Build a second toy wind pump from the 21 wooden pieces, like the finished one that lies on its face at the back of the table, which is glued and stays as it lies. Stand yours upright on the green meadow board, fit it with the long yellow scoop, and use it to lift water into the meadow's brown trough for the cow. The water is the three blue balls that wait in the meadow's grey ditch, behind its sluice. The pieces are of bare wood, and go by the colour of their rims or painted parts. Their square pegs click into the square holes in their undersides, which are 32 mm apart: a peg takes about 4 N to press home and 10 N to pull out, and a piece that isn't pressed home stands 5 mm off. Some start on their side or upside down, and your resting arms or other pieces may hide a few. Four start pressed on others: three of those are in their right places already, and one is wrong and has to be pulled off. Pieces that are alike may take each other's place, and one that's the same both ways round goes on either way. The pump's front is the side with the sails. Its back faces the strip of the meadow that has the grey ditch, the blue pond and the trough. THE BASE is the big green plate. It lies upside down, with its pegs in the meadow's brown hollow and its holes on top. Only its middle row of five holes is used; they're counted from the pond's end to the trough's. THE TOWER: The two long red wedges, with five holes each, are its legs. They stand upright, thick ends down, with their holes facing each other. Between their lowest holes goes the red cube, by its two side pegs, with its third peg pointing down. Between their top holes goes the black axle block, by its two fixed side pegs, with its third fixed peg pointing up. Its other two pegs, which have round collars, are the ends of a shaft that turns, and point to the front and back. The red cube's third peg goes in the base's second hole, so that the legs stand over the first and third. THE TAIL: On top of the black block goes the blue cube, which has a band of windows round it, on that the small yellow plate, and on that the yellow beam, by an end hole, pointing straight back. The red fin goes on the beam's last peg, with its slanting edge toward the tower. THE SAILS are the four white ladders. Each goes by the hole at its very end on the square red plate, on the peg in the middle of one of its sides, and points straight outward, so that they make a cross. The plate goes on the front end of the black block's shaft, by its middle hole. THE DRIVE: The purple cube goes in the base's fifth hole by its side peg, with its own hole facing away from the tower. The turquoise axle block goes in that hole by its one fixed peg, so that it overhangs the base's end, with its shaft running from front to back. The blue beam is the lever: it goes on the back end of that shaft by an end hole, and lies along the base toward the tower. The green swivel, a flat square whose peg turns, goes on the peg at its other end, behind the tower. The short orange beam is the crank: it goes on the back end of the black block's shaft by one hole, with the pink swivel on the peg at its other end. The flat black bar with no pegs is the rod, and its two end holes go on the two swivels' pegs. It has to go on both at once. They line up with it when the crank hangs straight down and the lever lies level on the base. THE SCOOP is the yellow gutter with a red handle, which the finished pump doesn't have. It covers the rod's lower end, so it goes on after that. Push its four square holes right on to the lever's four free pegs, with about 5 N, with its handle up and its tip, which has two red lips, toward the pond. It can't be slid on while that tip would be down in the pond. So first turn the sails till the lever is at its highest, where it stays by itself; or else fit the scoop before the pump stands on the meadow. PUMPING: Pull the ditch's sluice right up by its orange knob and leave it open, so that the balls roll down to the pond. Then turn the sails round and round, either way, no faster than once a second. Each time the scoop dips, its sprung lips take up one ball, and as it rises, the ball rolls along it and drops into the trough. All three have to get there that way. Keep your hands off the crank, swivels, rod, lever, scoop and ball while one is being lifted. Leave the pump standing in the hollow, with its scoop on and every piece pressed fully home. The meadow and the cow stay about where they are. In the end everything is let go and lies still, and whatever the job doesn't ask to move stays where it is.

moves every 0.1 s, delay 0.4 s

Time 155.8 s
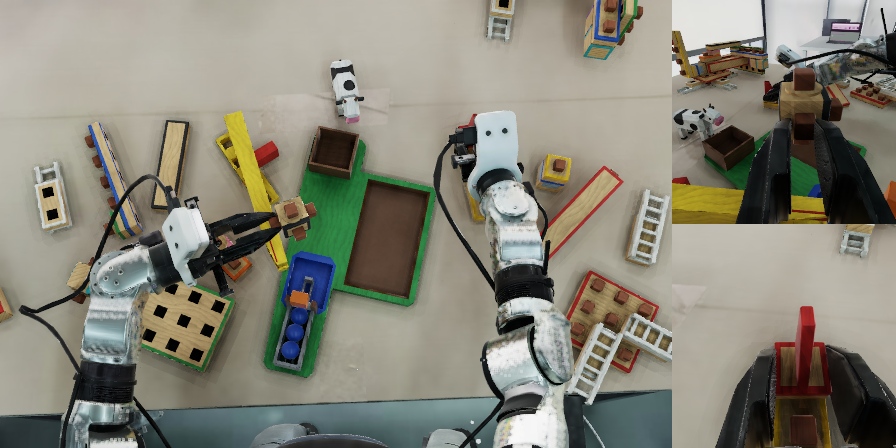C572 R545724355487547587599501514031e551686275 L487696313594499535535500406013e442701251

R499503498
R499502499
R499502499
R501502499
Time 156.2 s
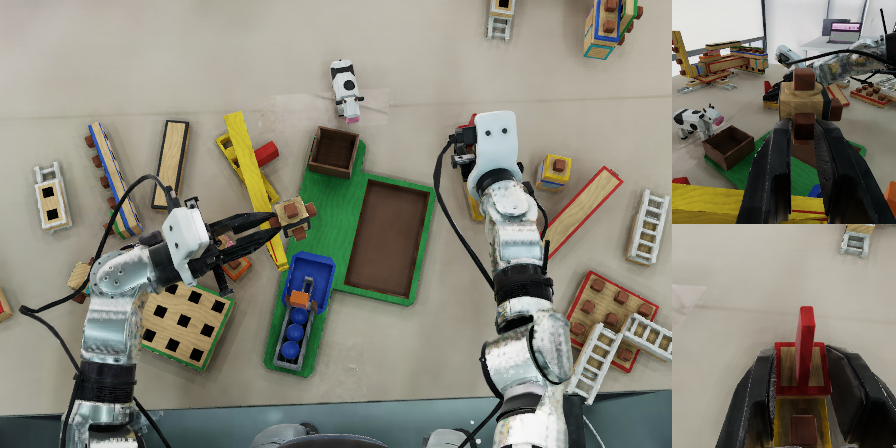C572 R545724355487547587599501514031e551686275 L487696313594499535535500406013e442701251

R501502499
hold
hold
hold
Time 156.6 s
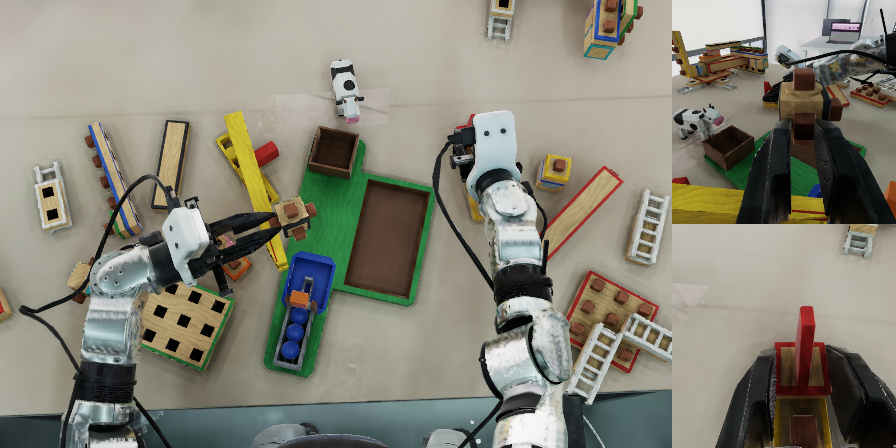C572 R545724355486547587599501515031e551686275 L487696313594499535535500406013e442701251

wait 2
R500501499499501500525
R500501499499501500525
R500500500499500500520
R499493504
R500495503
R498497502
R498498501
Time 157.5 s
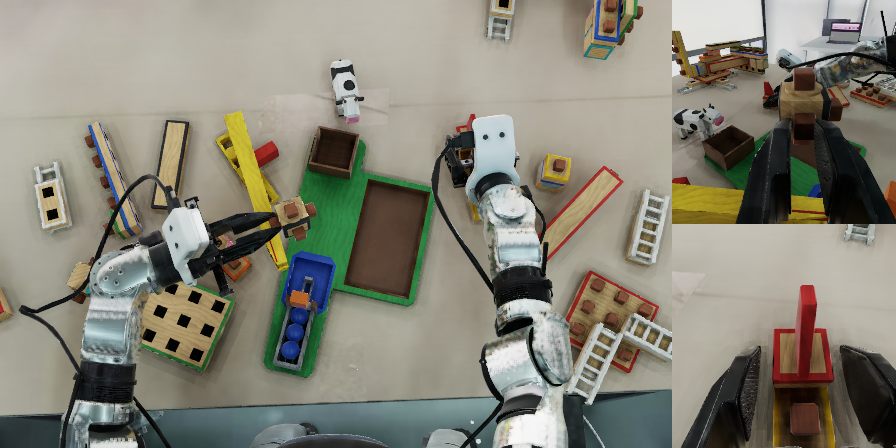C572 R545726354487549586599501514053e551687274 L487696313594499535535500406013e442701251

R500487493501501500500
R502476485
R504470477501506502500
R504470474501512503500
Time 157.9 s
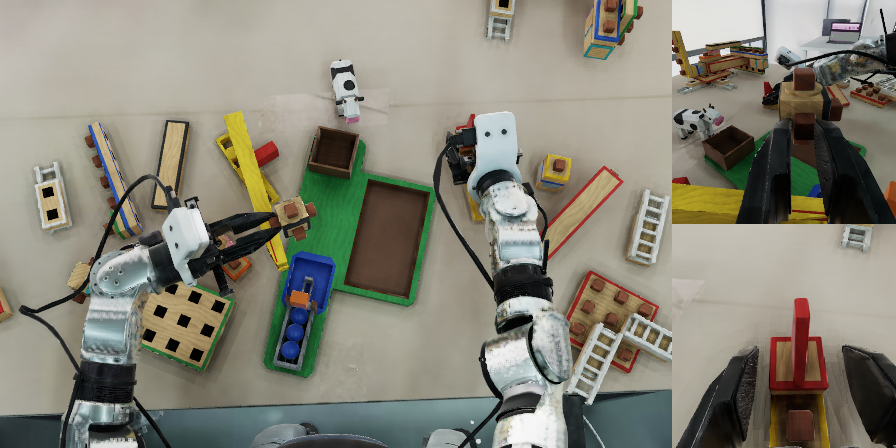C572 R545725355487548587599501514054e551686275 L487696313594499535535500406013e442701251

R511478473501518503500
R516482474502520502500
R520487475502521501500
R521489475502522501500
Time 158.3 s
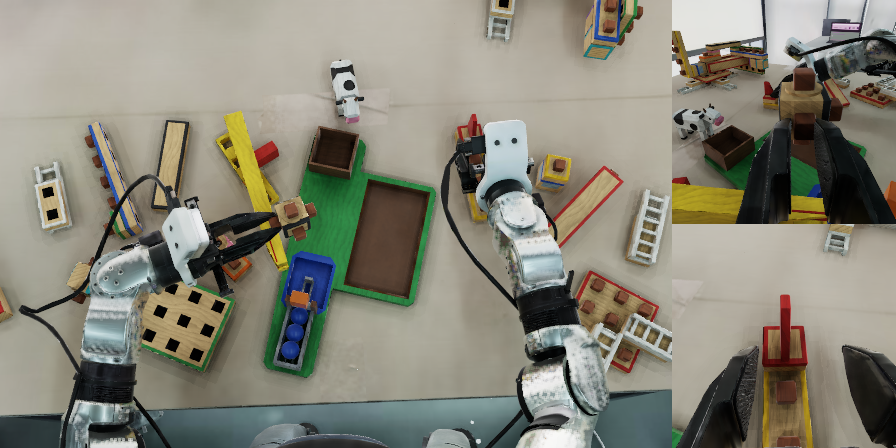C572 R548720350491548587599499511054e561690268 L487696313594499535535500406013e442701251

R522491475502522501500
R523492475502522501500
R524494475501522501500
R524495474501522501500
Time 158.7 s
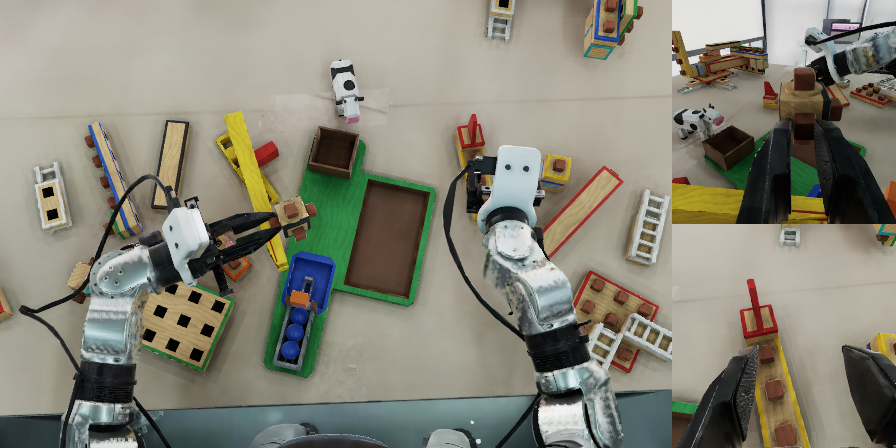C572 R553715340513548587599499485054e565696259 L487696313594499535535500406013e442701251

R524496474501522500500
R522497476501521500500
R517498483501515500500
R516500485501513500500
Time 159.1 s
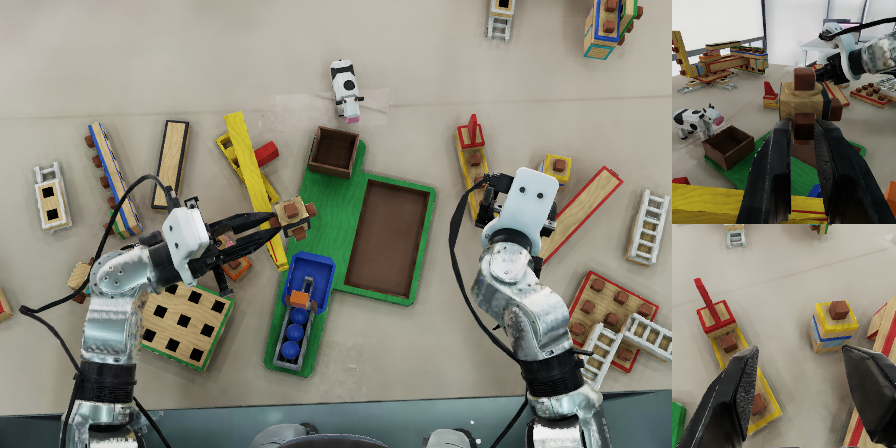C572 R559713332535547581592500461054e564700255 L487696313594499535535500406013e442701251

R516501486500512500500
R515501486500512500500
R513501489500509500500
R511503491500507500500
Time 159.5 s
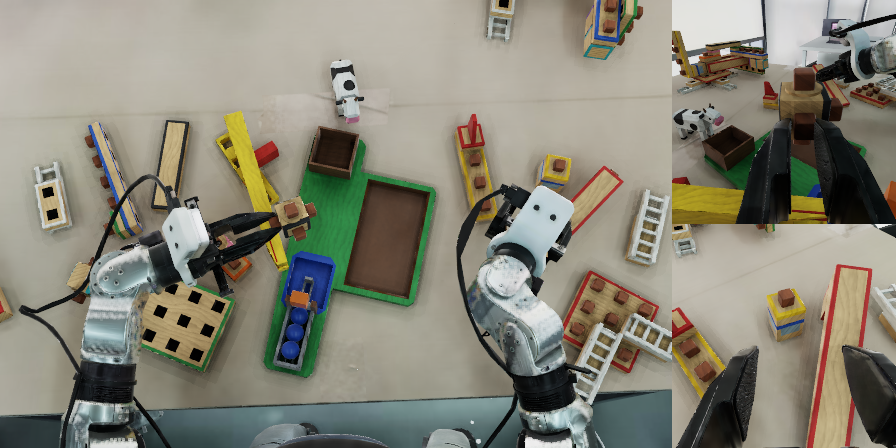C572 R564712326550546573582500443054e562703252 L487696313594499535535500406013e442701251

R511505493500506499500
R511507494500506499500
R512508494499506499500
R511509494499506500500
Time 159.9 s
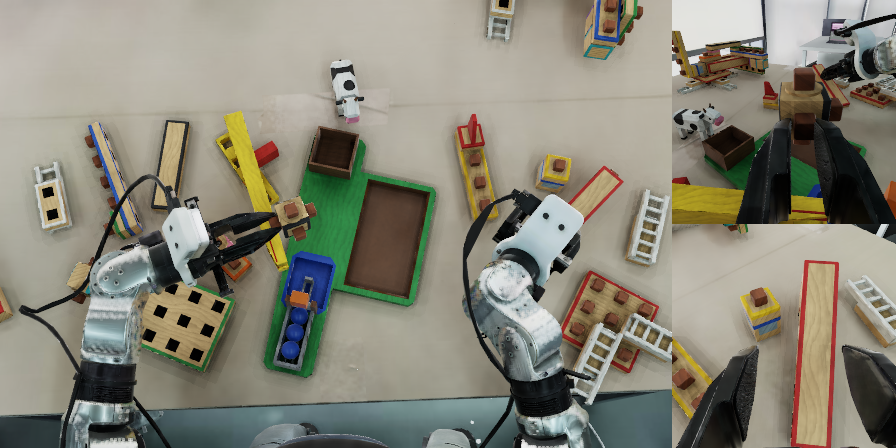C572 R567712323557546568576501435054e561704251 L487696313594499535535500406013e442701251

R508507495499504500500
R507505496499503500500
R506503497
R505503497e496503498
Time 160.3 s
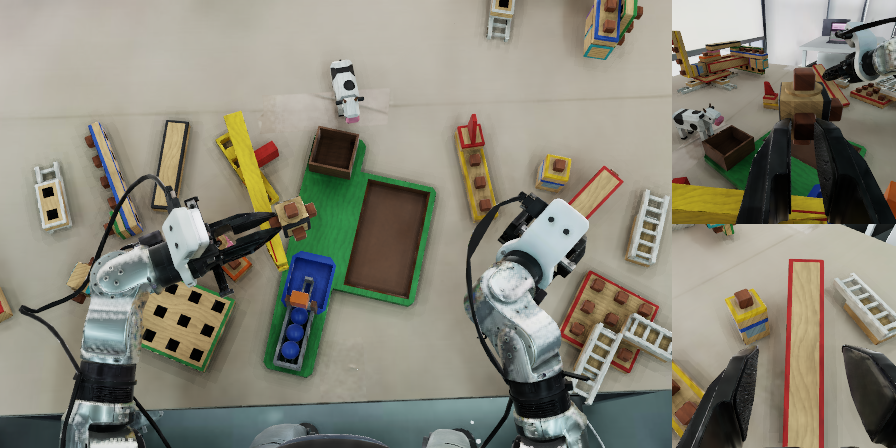C572 R570713322561545565573501431054e561704250 L487696313594499535535500406013e442701251

R505503497e496503498
R505502497
R504501497
R502502498
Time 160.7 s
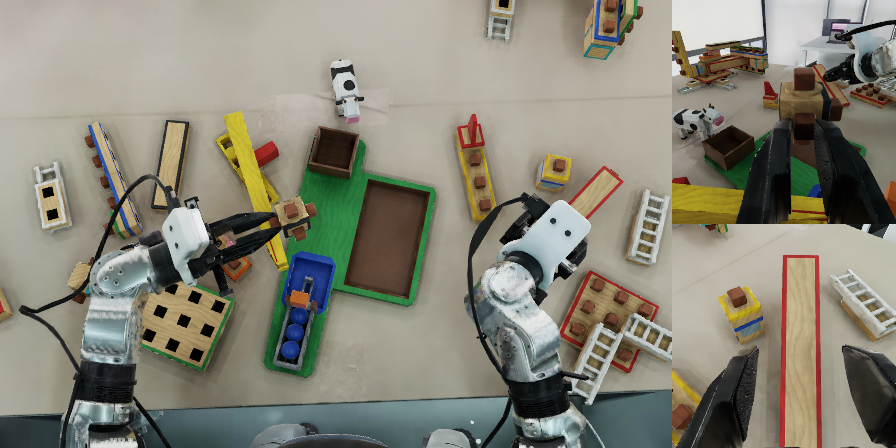C572 R570714322562545564571501430054e561705250 L487696313594499535535500406013e442701251

hold
hold
hold
hold
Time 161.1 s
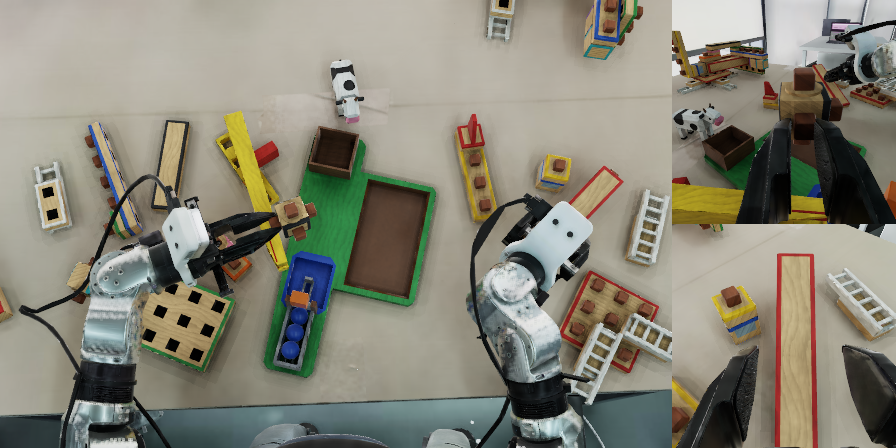C572 R571714321563546563570500429054e560705249 L487696313594499535535500406013e442701251

R503508504
R505515507501501499500
R507519508
R504514507
R504510506
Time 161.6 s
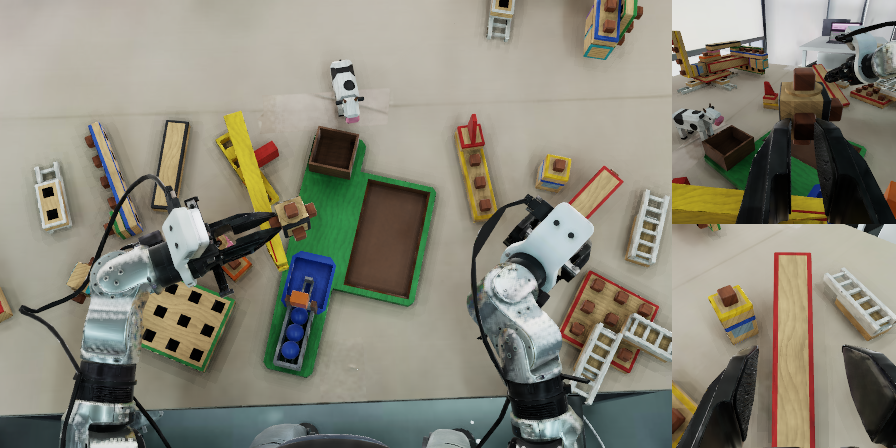C572 R572715321563546563570500429054e560705249 L487696313594499535535500406013e442701251

R503508506
R502508505
R501507505
R501507505
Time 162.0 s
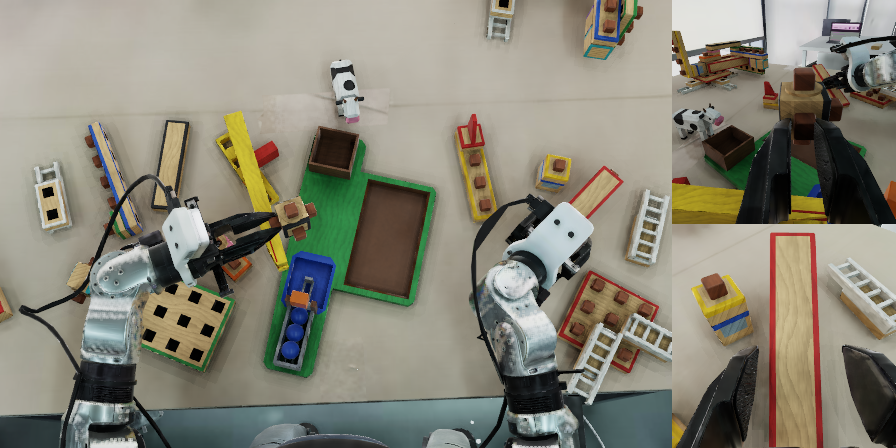C572 R574720323564545562569500428054e559706249 L487696313594499535535500406013e442701251

R502506505
R502506505
R500503504
R499501503
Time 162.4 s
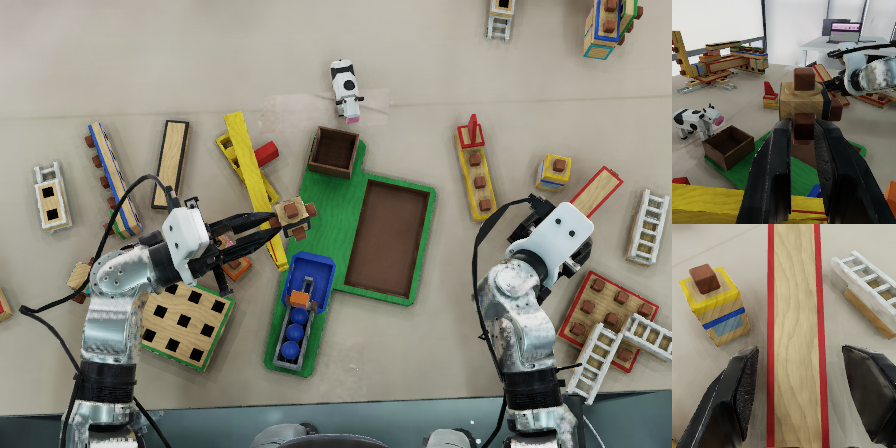C572 R575723324564545562569500428054e558706250 L487696313594499535535500406013e442701251

R498499502
R498499502
R498499502
R498498502
